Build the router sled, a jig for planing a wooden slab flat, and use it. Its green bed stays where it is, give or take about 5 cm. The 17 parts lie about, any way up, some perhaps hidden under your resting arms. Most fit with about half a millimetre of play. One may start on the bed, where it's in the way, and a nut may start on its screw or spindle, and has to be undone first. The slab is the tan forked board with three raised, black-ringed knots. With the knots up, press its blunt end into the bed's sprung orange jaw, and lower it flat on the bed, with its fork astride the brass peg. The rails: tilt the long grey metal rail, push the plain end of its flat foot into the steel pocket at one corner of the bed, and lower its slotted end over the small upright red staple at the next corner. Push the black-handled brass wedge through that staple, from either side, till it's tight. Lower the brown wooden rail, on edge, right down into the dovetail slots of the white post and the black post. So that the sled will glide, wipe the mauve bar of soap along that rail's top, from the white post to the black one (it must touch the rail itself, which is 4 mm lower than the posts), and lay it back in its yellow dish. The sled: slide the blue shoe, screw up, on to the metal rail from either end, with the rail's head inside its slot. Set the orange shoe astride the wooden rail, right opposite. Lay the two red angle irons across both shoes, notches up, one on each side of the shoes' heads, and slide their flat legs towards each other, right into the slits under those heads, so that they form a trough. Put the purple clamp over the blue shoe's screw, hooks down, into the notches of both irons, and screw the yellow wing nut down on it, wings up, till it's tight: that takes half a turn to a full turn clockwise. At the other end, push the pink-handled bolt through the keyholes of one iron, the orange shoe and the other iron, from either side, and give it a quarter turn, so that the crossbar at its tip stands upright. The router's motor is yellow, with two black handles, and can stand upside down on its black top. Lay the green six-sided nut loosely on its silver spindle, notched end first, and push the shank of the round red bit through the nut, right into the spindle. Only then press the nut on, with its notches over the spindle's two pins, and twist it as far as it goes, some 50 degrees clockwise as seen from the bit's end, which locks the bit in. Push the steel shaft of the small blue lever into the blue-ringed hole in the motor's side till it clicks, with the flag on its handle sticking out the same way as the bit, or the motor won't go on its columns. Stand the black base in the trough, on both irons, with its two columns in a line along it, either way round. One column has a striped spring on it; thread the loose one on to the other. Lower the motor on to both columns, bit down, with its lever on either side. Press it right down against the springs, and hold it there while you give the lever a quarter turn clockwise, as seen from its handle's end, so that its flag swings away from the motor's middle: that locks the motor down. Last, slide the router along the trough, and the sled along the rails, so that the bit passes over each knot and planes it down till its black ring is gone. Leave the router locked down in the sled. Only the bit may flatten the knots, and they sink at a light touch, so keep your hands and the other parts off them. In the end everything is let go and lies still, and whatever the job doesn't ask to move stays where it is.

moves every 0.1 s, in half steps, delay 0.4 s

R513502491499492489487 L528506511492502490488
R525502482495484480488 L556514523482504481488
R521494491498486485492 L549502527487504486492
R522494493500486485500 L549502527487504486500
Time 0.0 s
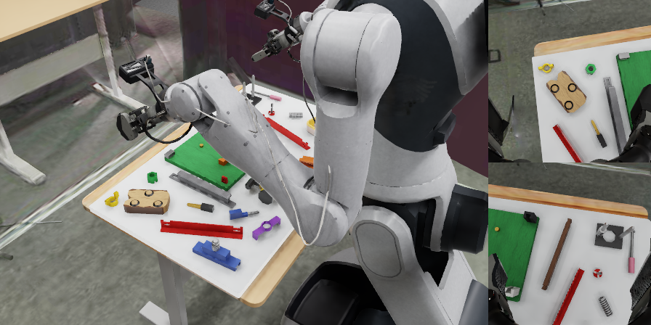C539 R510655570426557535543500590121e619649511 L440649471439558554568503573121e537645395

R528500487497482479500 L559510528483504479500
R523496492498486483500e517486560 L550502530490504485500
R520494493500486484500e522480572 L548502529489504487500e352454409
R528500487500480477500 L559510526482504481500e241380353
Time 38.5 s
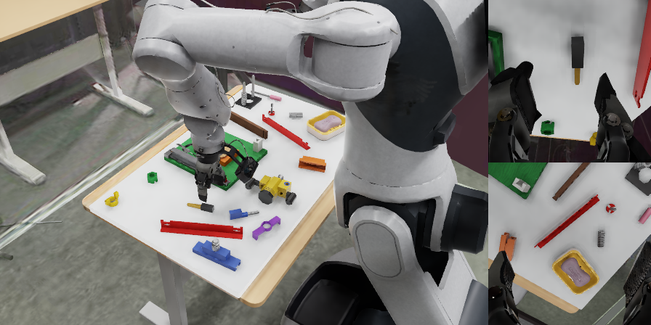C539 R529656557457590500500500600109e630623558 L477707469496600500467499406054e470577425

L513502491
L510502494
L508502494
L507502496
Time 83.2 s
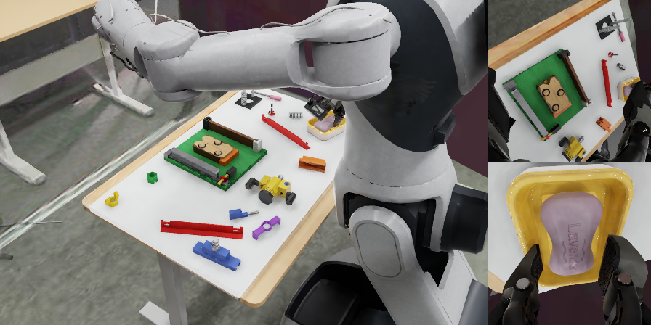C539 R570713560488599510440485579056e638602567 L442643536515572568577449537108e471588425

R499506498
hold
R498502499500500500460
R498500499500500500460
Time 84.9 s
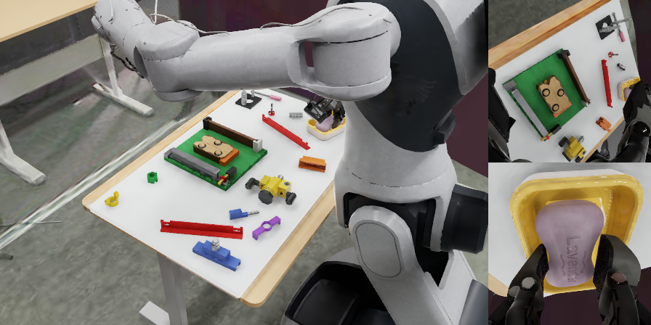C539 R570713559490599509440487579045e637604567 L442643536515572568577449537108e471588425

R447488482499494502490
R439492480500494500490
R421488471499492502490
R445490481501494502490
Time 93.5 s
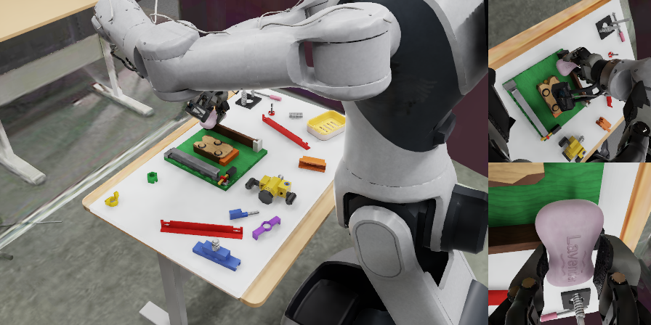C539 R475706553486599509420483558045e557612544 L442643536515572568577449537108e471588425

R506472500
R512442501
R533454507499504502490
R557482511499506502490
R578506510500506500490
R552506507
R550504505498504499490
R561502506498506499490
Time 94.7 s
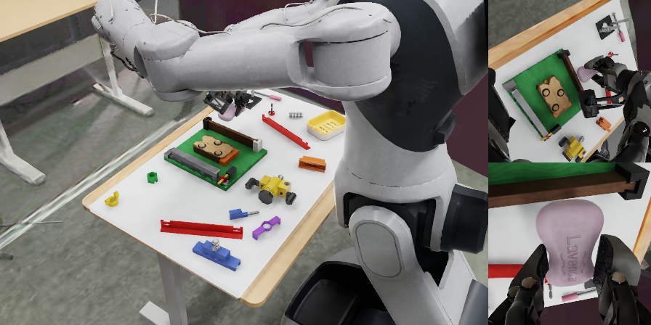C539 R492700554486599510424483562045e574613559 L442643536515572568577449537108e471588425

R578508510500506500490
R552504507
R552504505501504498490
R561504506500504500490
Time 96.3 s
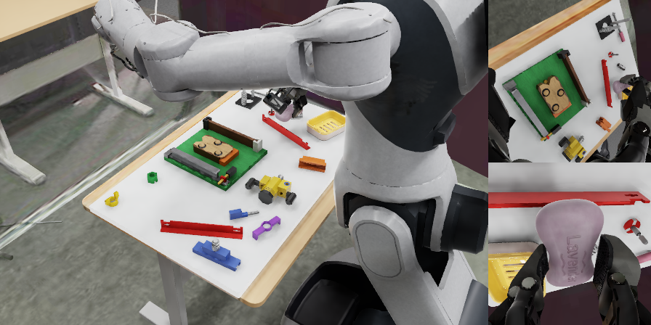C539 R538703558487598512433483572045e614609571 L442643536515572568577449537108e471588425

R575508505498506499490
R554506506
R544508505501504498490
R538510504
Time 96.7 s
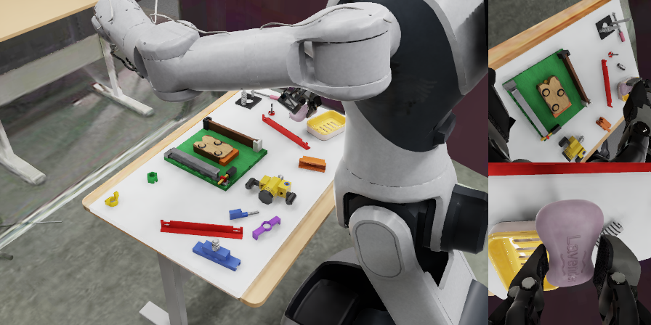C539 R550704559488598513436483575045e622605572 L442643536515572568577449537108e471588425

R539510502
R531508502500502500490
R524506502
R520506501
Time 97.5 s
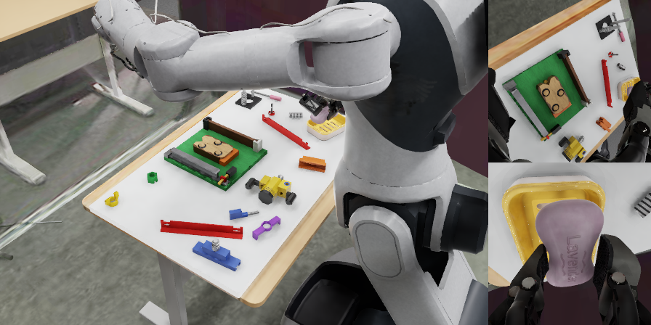C539 R566707561489599513439483577045e633598571 L442643536515572568577449537108e471588425

R512504501
R506502500
hold
hold
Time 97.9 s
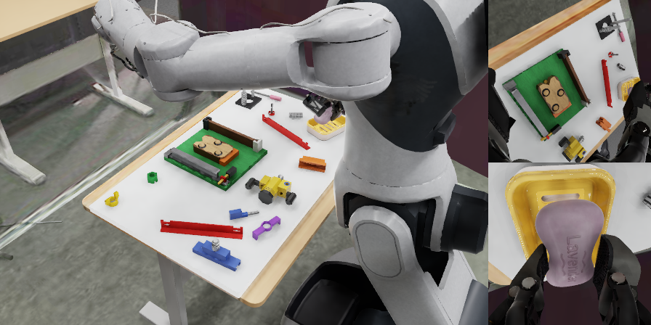C539 R568708561489599513440483578045e635597570 L442643536515572568577449537108e471588425

hold
R498506499
R498512499
R500512500501502498490
R500512500
R498514499
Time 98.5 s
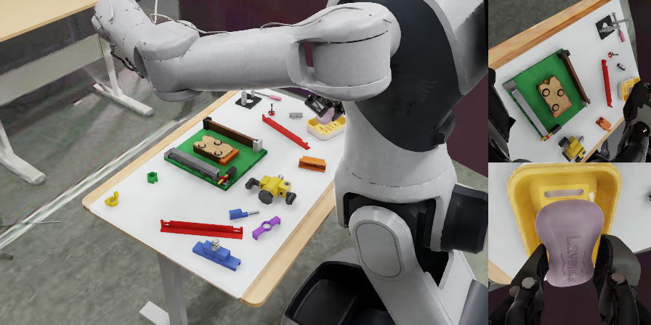C539 R570708561489599513440483578045e635597570 L442643536515572568577449537108e471588425

R499514498
R499514498
R498514499
R500512500502500501490
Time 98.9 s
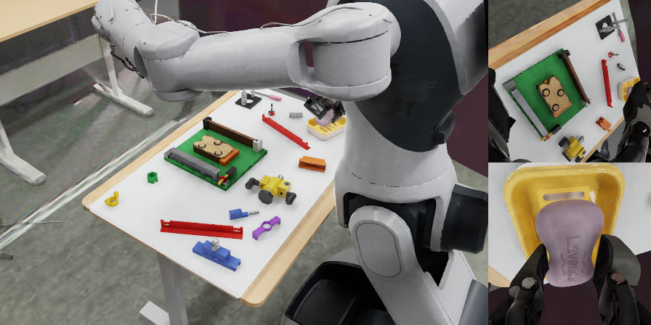C539 R570710561490599513440483578045e634598570 L442643536515572568577449537108e471588425

R500512500
R501516498
R498512499
R499508498
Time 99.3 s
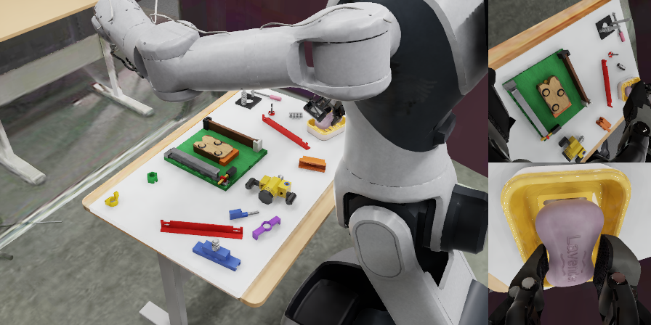C539 R569713561490599513440483578045e633600570 L442643536515572568577449537108e471588425

R498506499
R500508500
R500508500
R500500500
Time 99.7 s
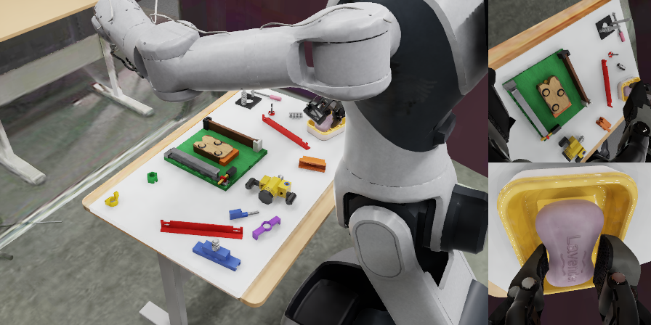C539 R569715561490598514440483578045e632601570 L442643536515572568577449537108e471588425

hold
hold
hold
R500500500500500500514
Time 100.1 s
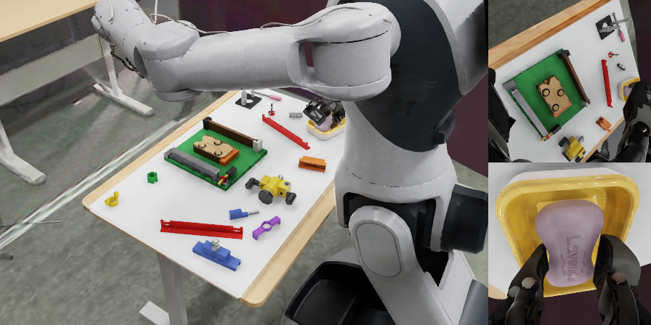C539 R569716561490598514440483578045e632601570 L442643536515572568577449537108e471588425

R500500500500500500509
R500500500500500500508
hold
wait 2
R503474497
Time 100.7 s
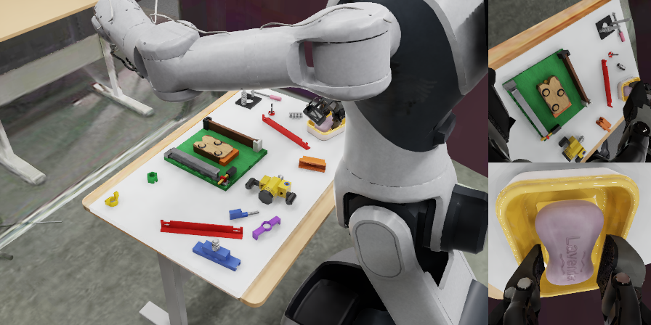C539 R569716561490598514440483578053e632601570 L442643536515572568577449537108e471588425

R504446493
R488446474492496506540
R472460457484492512540
R463480445479490515540
R458492441478488515530
R469498455483490510519
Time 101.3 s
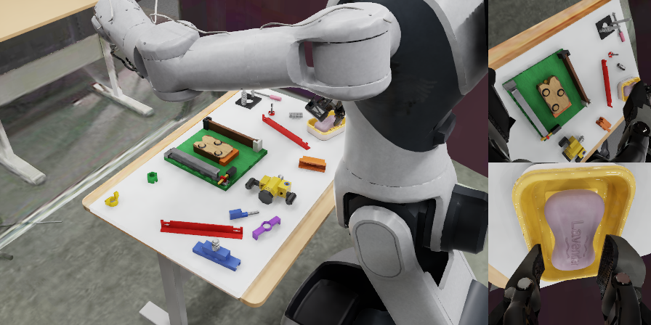C539 R570710559489599513440484578059e634599570 L442643536515572568577449537108e471588425

R466500456482492512508
R460500446478490515500
R469502455482490512500
R467502454482490512500
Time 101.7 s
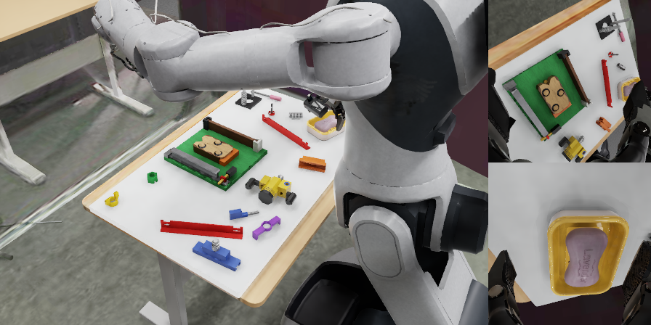C539 R563706548480598497436489576109e635597570 L442643536515572568577449537108e471588425

R461502444478490513500
R469502453483492510500
R469502453483490510500
R463502443478488513500
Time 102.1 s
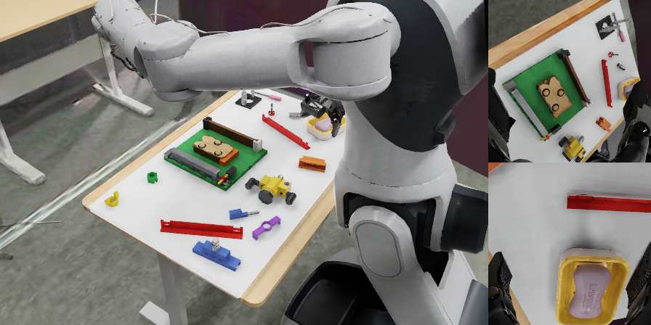C539 R556706538471594482432493573114e634599570 L442643536515572568577449537108e471588425

R469502453482490512500e490530491
R469504453482490512500e490532489
R463502443478490513500
R470502451481492509500
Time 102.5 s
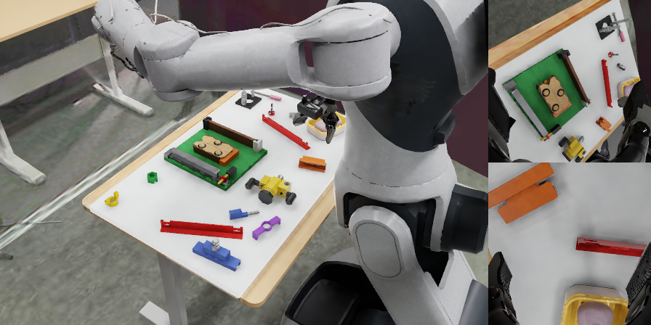C539 R549706527465588467427497568114e631603570 L442643536515572568577449537108e471588425

R465502452482492512500
R461502444479490515500
R470502451480490511500
R471504451481490509500
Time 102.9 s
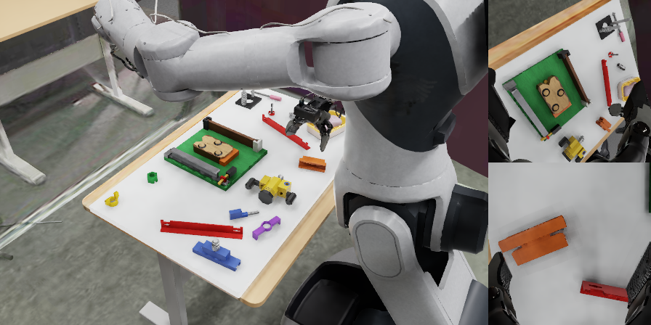C539 R543706517461579453423499563114e627609569 L442643536515572568577449537108e471588425

R468502450482490512500
R470502451483490510500
R483504469490494506500
R486504476493496504500
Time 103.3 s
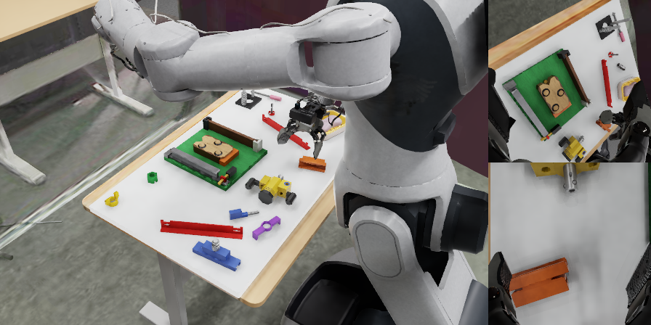C539 R536706507458568440419500558114e622614567 L442643536515572568577449537108e471588425

R486502476490496506500
R486502476490496506500
R489502479493496502500
R492502481493496502500
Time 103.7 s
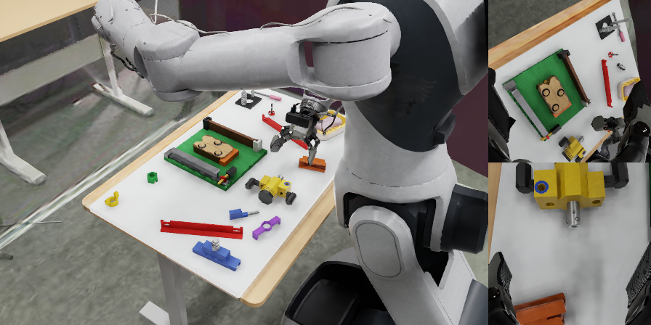C539 R531706500457559432416500554114e617619565 L442643536515572568577449537108e471588425

R491500485495496503500e495516488
R493502488495498503500
R489500487495498503500
R491502487495498503500
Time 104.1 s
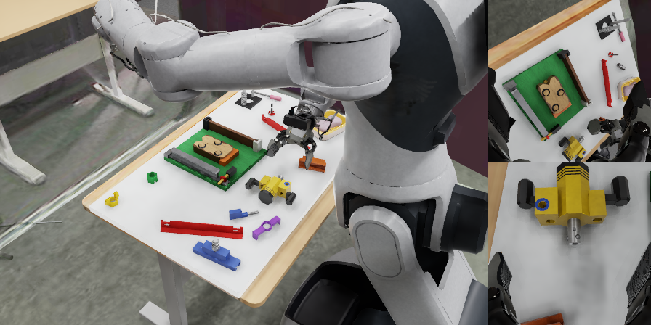C539 R529706495457553427414501551114e614622563 L442643536515572568577449537108e471588425

R492500492
R497500497
hold
hold
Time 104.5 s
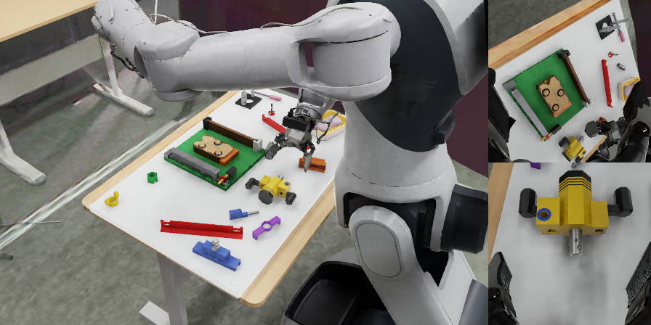C539 R527706493457550425413501550114e613624561 L442643536515572568577449537108e471588425

hold
R494514490
R491528481
R492522483
R494516484
R491516485
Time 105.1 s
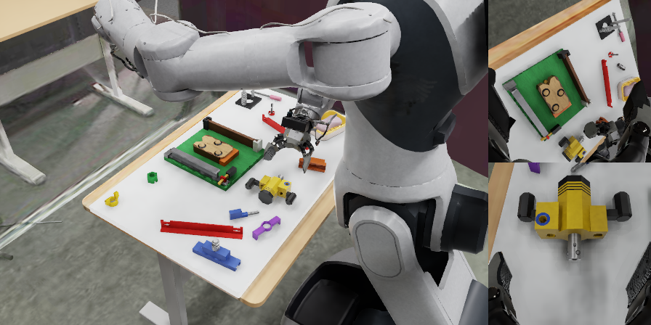C539 R526706492457549424413500549114e612625561 L442643536515572568577449537108e471588425

R495512486
R495510486
R493508488
R495508486
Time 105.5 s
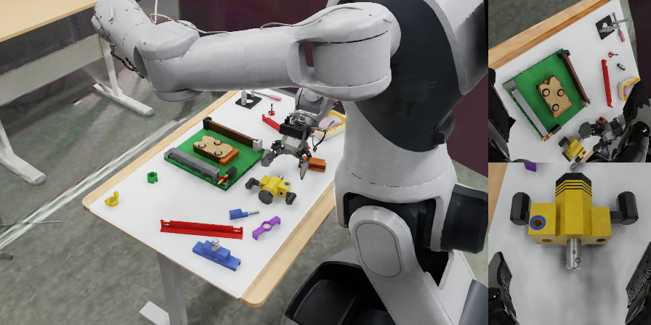C539 R525710489457549424413500550114e610628558 L442643536515572568577449537108e471588425

R495508488
R495510488
R495508488
R496506491
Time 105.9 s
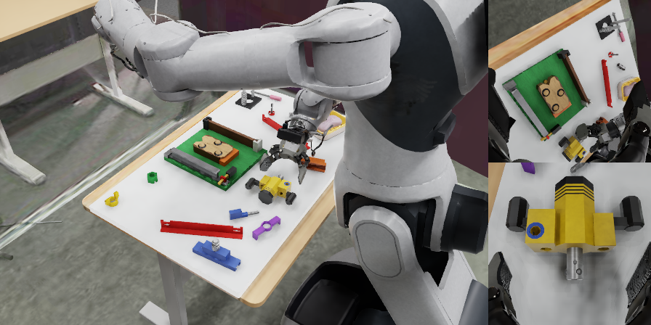C539 R524712487457549424413500549114e608630557 L442643536515572568577449537108e471588425

R499504496500500500460
R500502500500500500460
R500502500500500500460
R500502500500500500460
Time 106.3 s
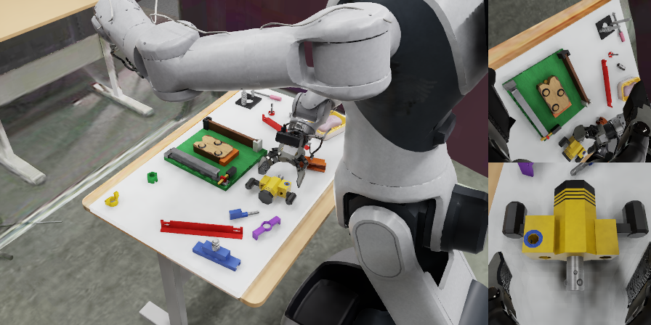C539 R522713485457549424413501549114e607631555 L442643536515572568577449537108e471588425

R500502500500500500460
R500502500500500500460
hold
hold
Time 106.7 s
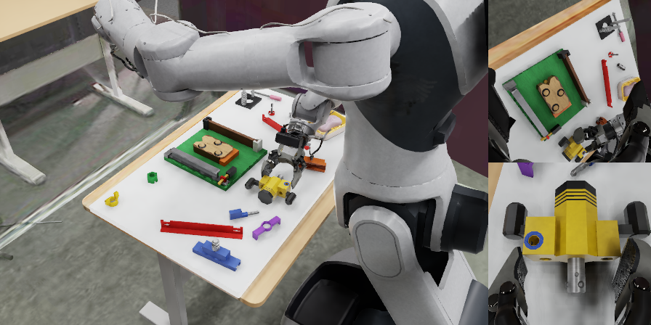C539 R522713484457549424413500549086e606631555 L442643536515572568577449537108e471588425

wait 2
R500472500503502497490
R500442500503502495490
R495438505505510487490
R491456510512516476490
R494466509515518473490
R492466506515518475490
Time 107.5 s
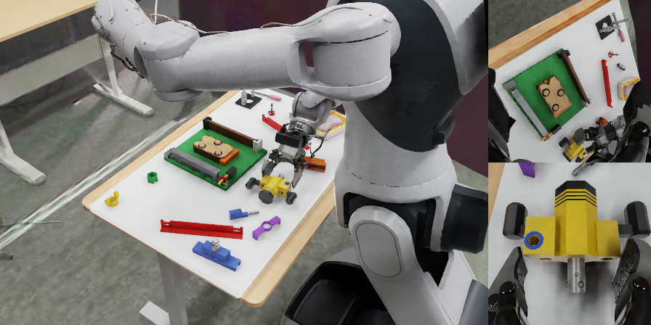C539 R523711484458551425413502550086e607630556 L442643536515572568577449537108e471588425

R492468506515518475490
R492468506513516473490
R491468504513516474490
R487468503515518475490
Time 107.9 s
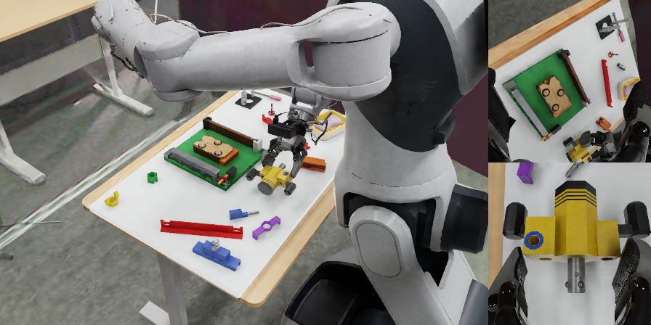C539 R523705486460565435421512560086e610627559 L442643536515572568577449537108e471588425

R489470501515518473490
R487470501515516475490e461516482
R487472501513516474490e458516479
R488472499513518474490
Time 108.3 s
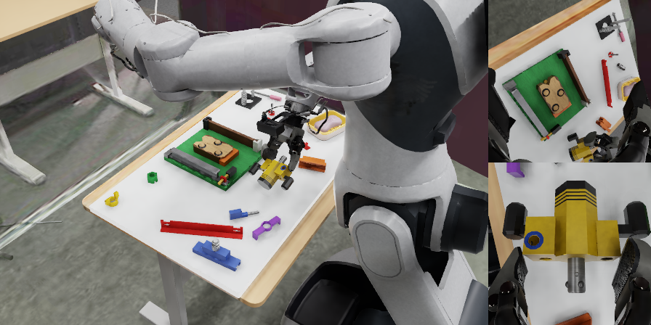C539 R523701488469580449434520572086e607627559 L442643536515572568577449537108e471588425

R489476501515518473490
R487478501515518473490
R487486501513516474490
R489490501513516474490e427476493
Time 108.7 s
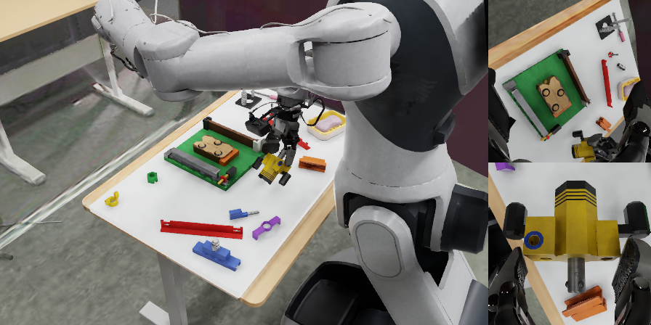C539 R523697490481591462449523582086e599629556 L442643536515572568577449537108e471588425

R493496504516518471490e422468496
R489498512518516472490
R490498508517516474490
R493498504516516471490
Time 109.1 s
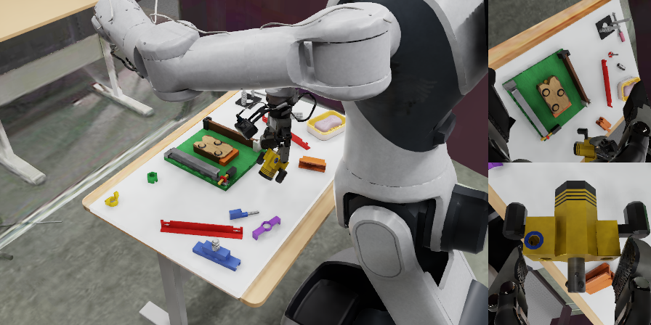C539 R523695491497597474465523591086e587629553 L442643536515572568577449537108e471588425

R493500504516516471490
R488500513520516472490
R491506512519516474490
R489508512516514477490
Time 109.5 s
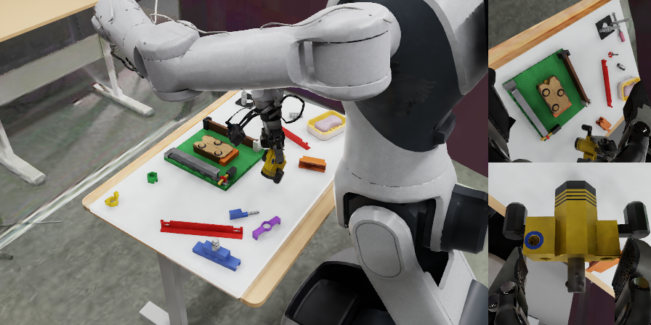C539 R523695492516597484482518597086e573624550 L442643536515572568577449537108e471588425

R494508507511510482490
R494508507510508486490
R497508505510510486490
R495510505510510484490
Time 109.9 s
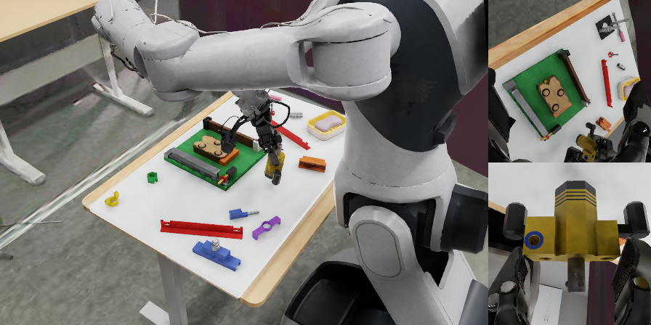C539 R523697494534594492497510600086e559615545 L442643536515572568577449537108e471588425

R495508503510508486490
R495504503506502493490
hold
hold
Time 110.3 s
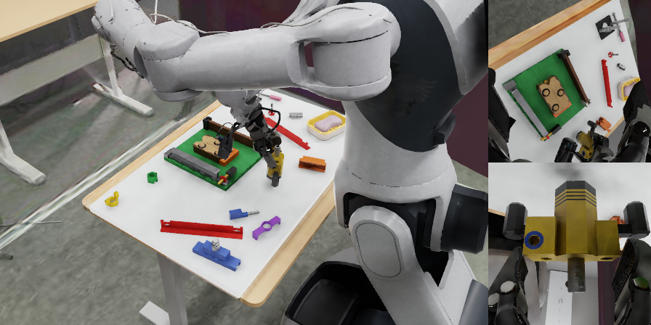C539 R522699495545589495506503600086e552611539 L442643536515572568577449537108e471588425

hold
hold
hold
hold
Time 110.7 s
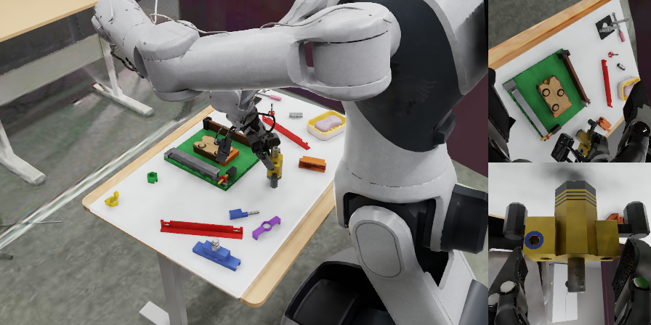C539 R522700495549587497508499600086e549609535 L442643536515572568577449537108e471588425

hold
R500506500
R500510500
R501510498
R501512498e489486493
R500516500e487482493
R497510510
R498510506
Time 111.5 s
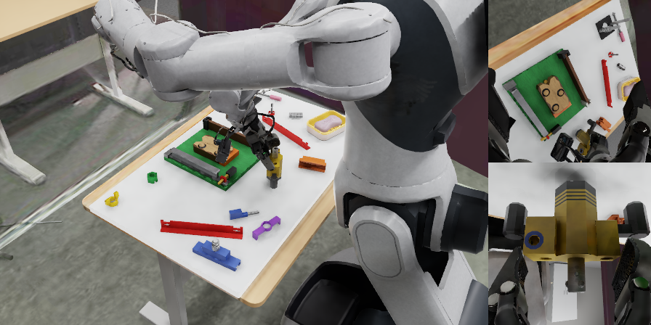C539 R522700495549587497508499600086e549609534 L442643536515572568577449537108e471588425

R499512502
R500512500e492490492
R500510500e490484491
R497506505
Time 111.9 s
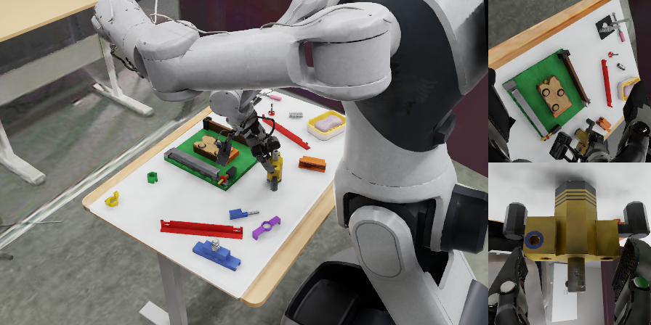C539 R522703495549587497508499600086e547607533 L442643536515572568577449537108e471588425

R498504506
R499502504
R500500500
hold
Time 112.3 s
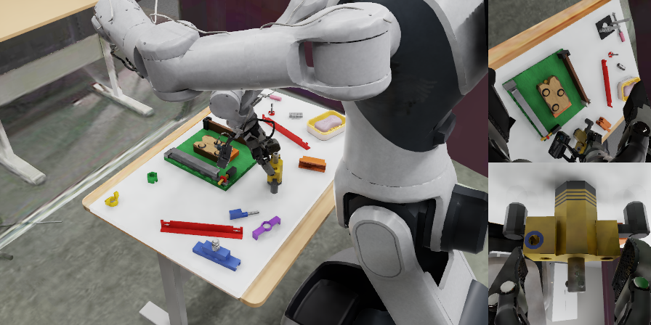C539 R522704494549587496508500600086e546606531 L442643536515572568577449537108e471588425

hold
hold
hold
R499500502500500500530
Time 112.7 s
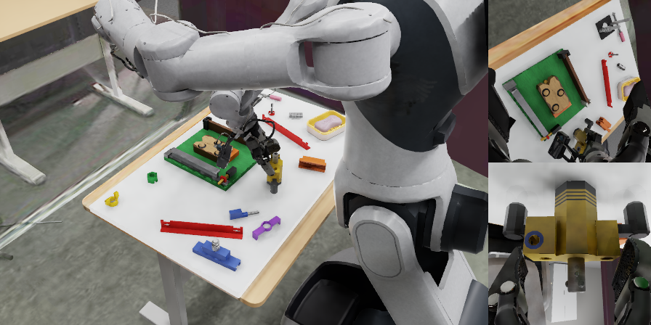C539 R522704494549587497507500600086e546606531 L442643536515572568577449537108e471588425

R499500502500500500530
R500500500500500500526
R500500500500500500508
hold
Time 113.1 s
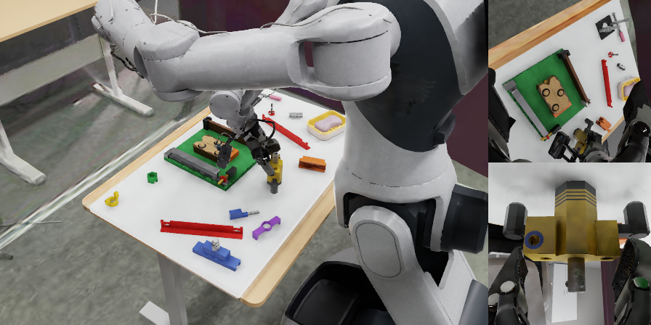C539 R522704494549587497508499600087e546606531 L442643536515572568577449537108e471588425

hold
hold
hold
R491484502
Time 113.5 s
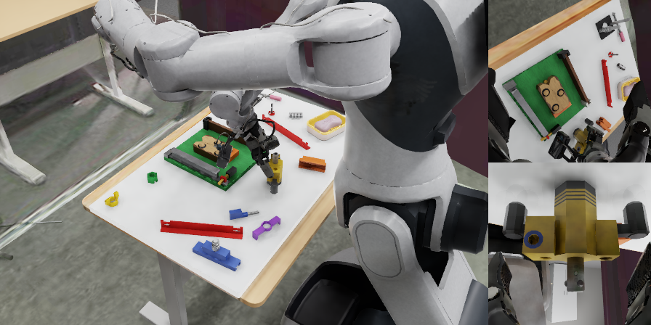C539 R522704494549587497508499600114e546605531 L442643536515572568577449537108e471588425

R481466503
R471456501
R471454499
R482472497e487472493
R490490497e492482492
R497500503
hold
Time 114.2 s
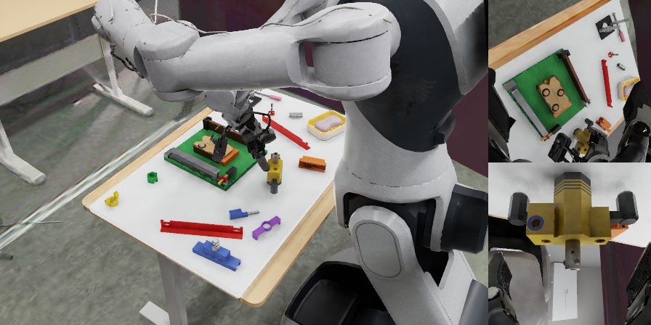C539 R519698495549587497508499600114e544602531 L442643536515572568577449537108e471588425

hold
hold
hold
R485498517498508506495 L509514475496496501460
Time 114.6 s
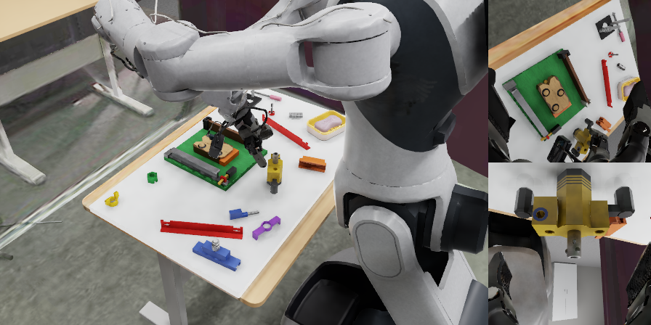C539 R517695495549587497508499600114e543599531 L442643536515572568577449537108e471588425

R470494534497518512495 L520530449490494499460
R465490547498524514500 L526540434486496498460
R477492531498516508500 L517526457492498500477
R478492529498514508500e506482524 L517524459492496500488
R470492534497518512500e509478529 L520532447490494499500
